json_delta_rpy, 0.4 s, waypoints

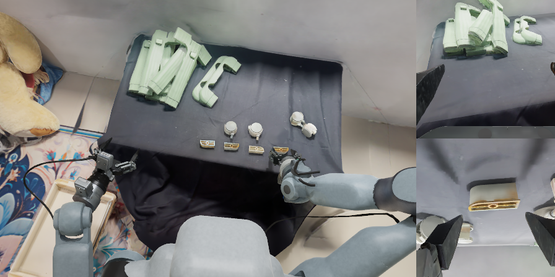R 504 -220 43, 71 2 -71, -2 100 0, 67. L 421 328 161, 94 -26 -24, -27 -96 -1, 101. Camera -5 26 1168, 42 3 -91, 10 -100 2

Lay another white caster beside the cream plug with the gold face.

{"right": {"position": {"x": 10.6, "y": -8.9, "z": 34.3}, "rotation": {"roll": 6.0, "pitch": 5.8, "yaw": -8.2}}}
